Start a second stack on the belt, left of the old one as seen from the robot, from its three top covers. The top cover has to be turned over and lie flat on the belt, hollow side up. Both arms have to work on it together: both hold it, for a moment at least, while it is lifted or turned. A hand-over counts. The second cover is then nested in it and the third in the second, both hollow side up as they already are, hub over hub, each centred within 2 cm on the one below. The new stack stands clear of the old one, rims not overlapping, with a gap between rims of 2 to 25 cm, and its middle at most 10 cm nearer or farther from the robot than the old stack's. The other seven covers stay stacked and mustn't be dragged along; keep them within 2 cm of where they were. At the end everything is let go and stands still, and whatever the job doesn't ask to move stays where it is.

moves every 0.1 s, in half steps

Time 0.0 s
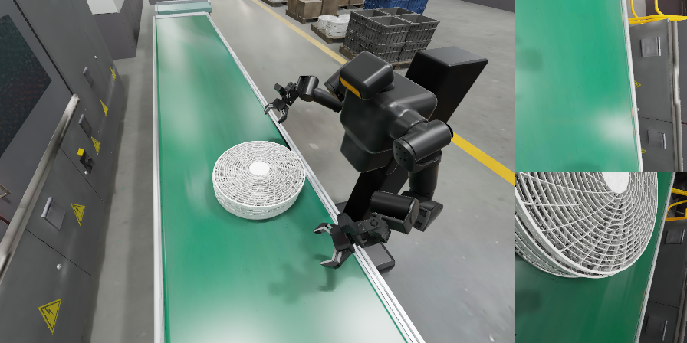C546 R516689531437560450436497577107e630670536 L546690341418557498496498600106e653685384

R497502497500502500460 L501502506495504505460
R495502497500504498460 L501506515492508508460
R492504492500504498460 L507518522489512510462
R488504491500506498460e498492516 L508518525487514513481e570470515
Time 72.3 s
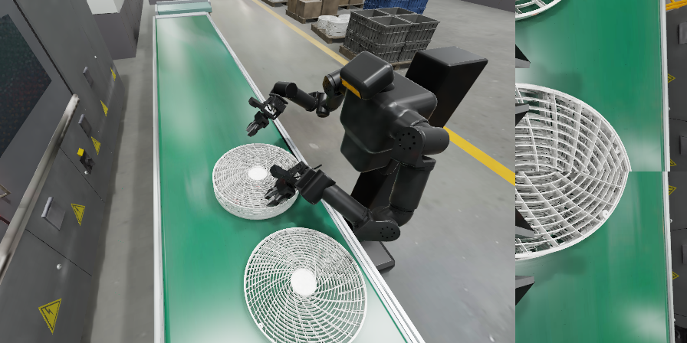C546 R487698515432572485479500598034e594674545 L510707403432572486479500598033e612682363

hold
R498512500500500500484 L500506500500500500485
R498524500500500500484 L502510500500500500485
R500532498500500500489e518478529 L502514500500500500489
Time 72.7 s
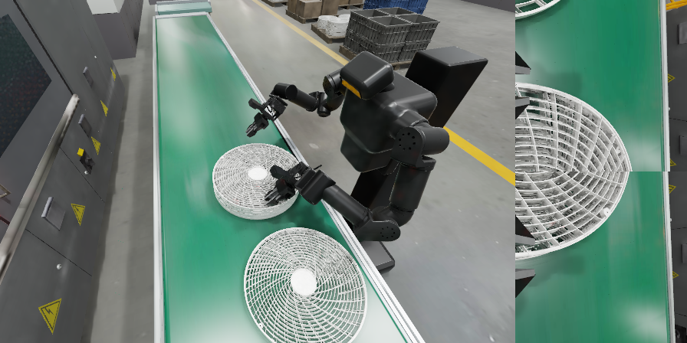C546 R486700515431571486480500598020e595674546 L510708404431571486479500598020e613682363

R502524499e513476530 L502512499
R506528501 L502510499
R500528500 L502510499
R500528500500498498500 L502512499
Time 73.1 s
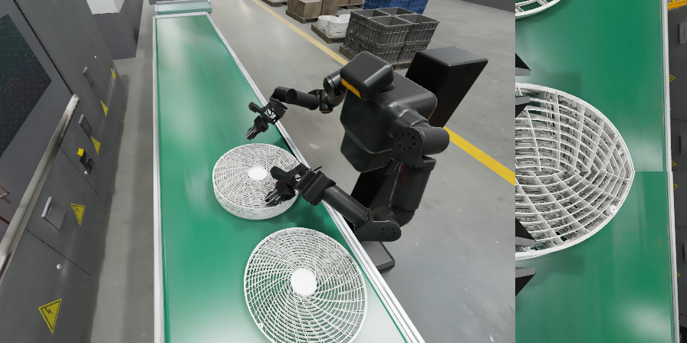C546 R486705515432572486480500598019e597671550 L511709403431571486479500598019e613682363

R500524500 L502512499e508506510
R500520500 L502510499e507506512
R500520498 L502510500500498498500
R500520500 L502508499
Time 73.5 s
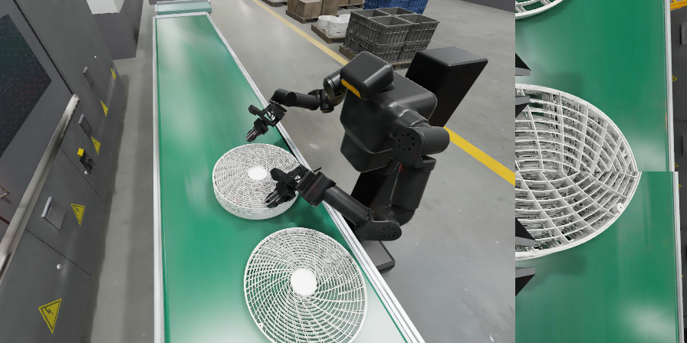C546 R486709515432572486479500598019e598670550 L511711403432572485479500598019e615683365

R500518500 L502506499
R500516500 L500506498
R500514498 L500506500
R500510500 L500506500
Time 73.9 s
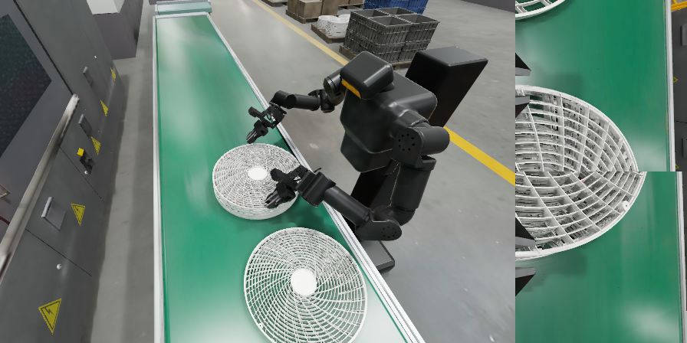C546 R486712515432572485479500598019e599670550 L511712403432572485478500598019e615683365

R500508500 L502508500
R498508500 L500510500
R500510498 L502512499
R500510500 L502512499
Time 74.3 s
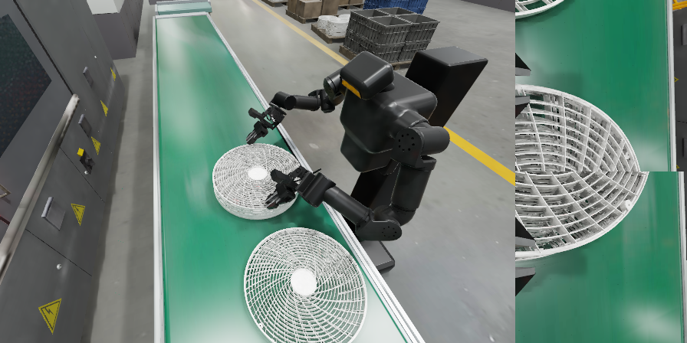C546 R486713515432572485479500598019e599670550 L511713403432572485478500598019e615683365

R500510500 L502512500
R500510500 L500512500
R500508498 L500512500
R500508500 L502510499
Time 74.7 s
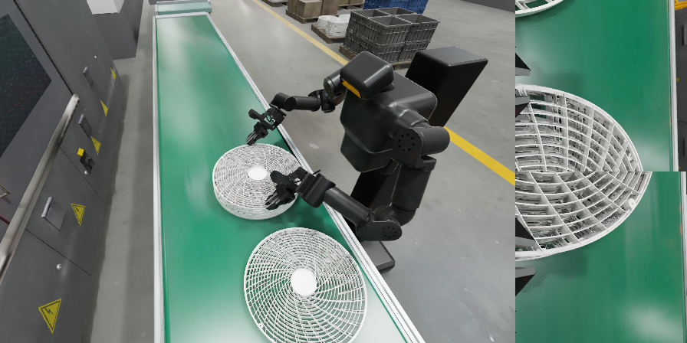C546 R486715515432572486479500598019e599670550 L511714403432572485478500598019e616683365

R500508500 L502510499
R500508500 L500510498
R500508498 L500510500
R500508498 L502510500
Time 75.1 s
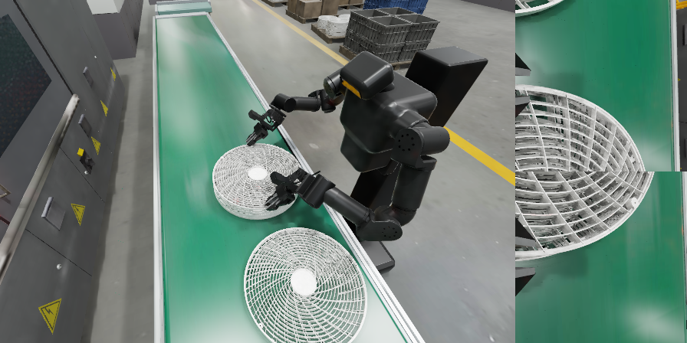C546 R486716515432572486479500598019e599670550 L511716403432572485478500598019e616683365

R500508500 L502510500
R500506500 L502508500
R500504498500498500482 L500506500500498500482
R500502498500498500482 L500504500500500500482
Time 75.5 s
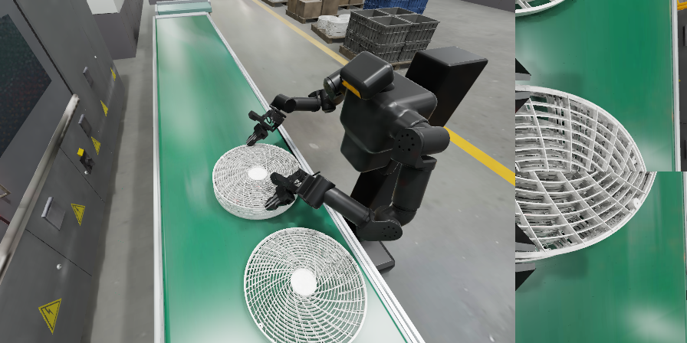C546 R486717515432572485478500598009e600670550 L511717403432572485478500598008e616683365

R500502500500500500491 L501504502500500500491
R500502502500500500494 L500502500500500500494
R500502502500500500494 L500502498500500500494
R500502502500500500494 L500502498500500500494
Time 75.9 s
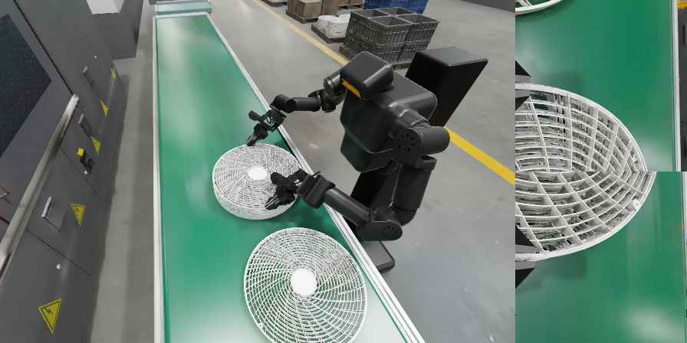C546 R486717515432572484478500598007e600670551 L511717403432571485478500598007e616683365

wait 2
R502492500 L500492498
R502484500 L500484498
R500474500 L499474498
R497466497 L495466495
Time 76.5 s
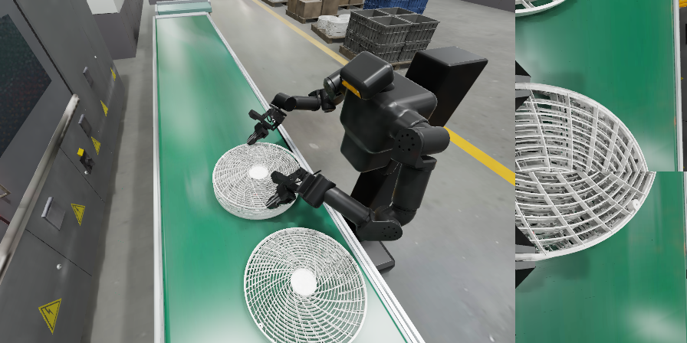C546 R487715515433573485478500598007e599670551 L512715404433573485479500598006e616683365

R495462497 L493460494
R493470496 L493468494
R496472493 L494470490
R498470489 L499466487
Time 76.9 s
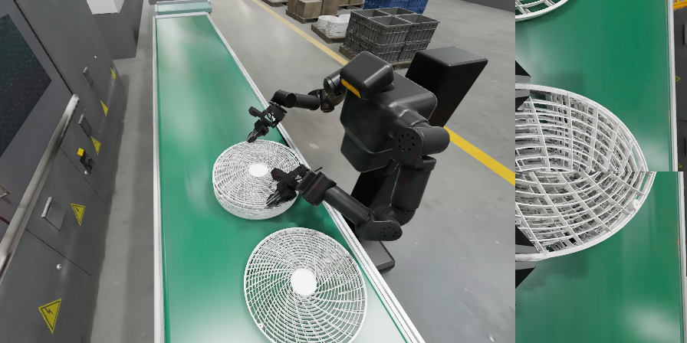C546 R487711515433573485478500598007e598670551 L512711403433573485479500598006e615683365

R497464487 L497462485
R497464487 L497464485e497502505
R496476493 L497476489e498502510
R497488497 L495488495
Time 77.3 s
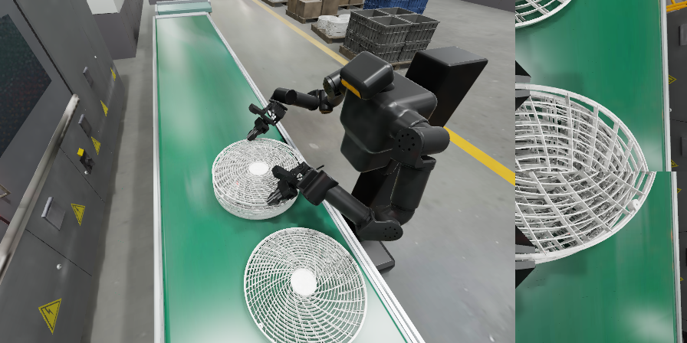C546 R487705513433572485478500598007e597671549 L512706402432572486479500598006e615683365

R496494499 L497492497
R497494497 L497492495
R499494498 L497494495
R499494498 L497494495
R498496500 L497494497
L497496497
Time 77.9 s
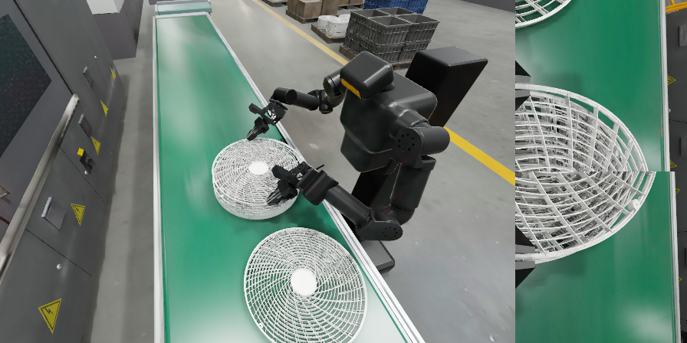C546 R487705513432572485478500598007e597671549 L512705401432572485479500598006e615683365

L497498497
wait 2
R503500488 L503498486
R508500477 L508500475
R510502474 L510502474
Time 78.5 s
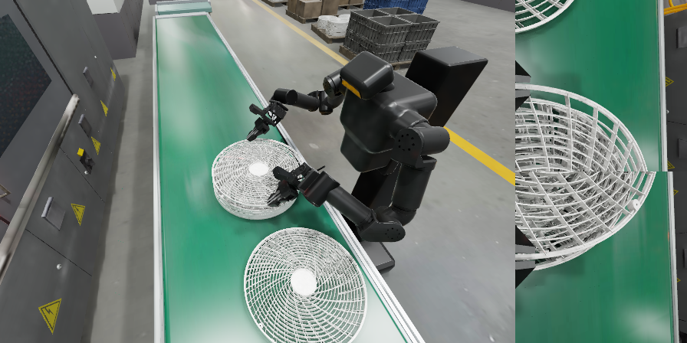C546 R488704510432572485478500598007e597672548 L513705399432571485478500598007e616682363

R508502475 L512502474
R509502473e496500501 L513502472
R509502471e495498503 L513502472e520500495
R509504473 L513504472500498498495e521502499
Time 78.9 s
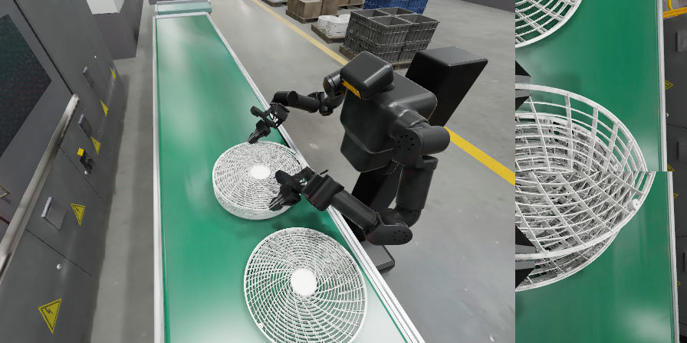C546 R489705504432572484478501598007e596673547 L515704393432571485478500598007e619682360

R509502473502498499494 L515504473
R509500471 L515504473
R508500475 L512502476
R506502475e498498501 L512502476
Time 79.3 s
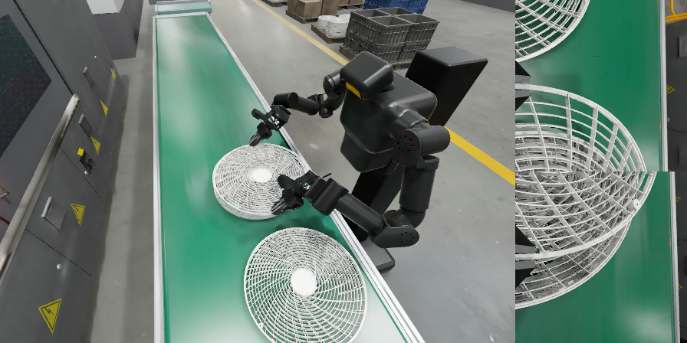C546 R491704499432572484478500597007e595675544 L517704388432572484477500597007e623681358

R507502473500498500494e495498505 L514502475
R507502473 L517504473e522498493
R507502473 L517504473500498500494e523500497
R507500471500498500494 L515504473
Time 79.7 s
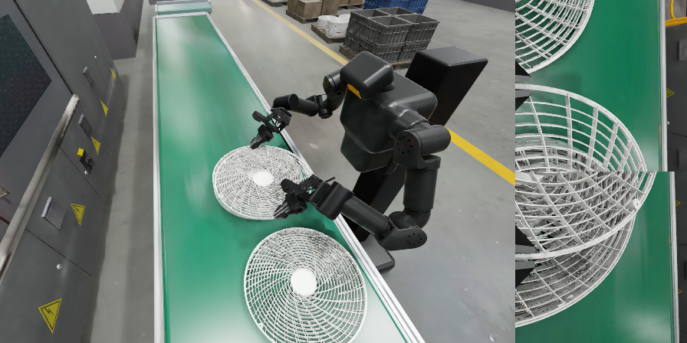C546 R492705493433572484477500597007e594676544 L519704383432571484477500597006e627680356

R507502471 L515504473
R507502471 L515502471500498498495
R507502473500498500494e492500500 L515502473
R507500473e491498504 L514504475498498500495
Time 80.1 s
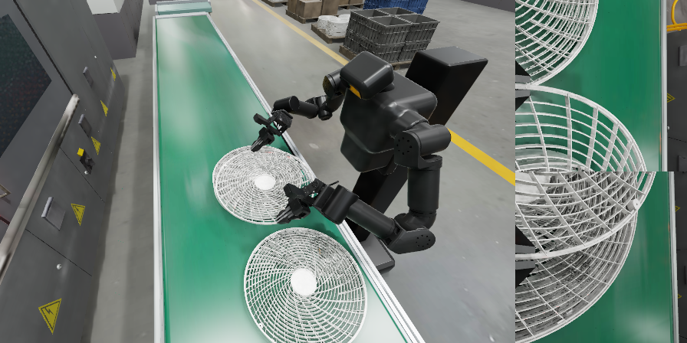C546 R494705488433572483476501597007e593677541 L522704377432572483475500597007e630678353

R507500473502496500494 L516504475
R505500472 L517504473500498498494
R505500470 L517504473
R505500470500498500494 L517504473500498500495
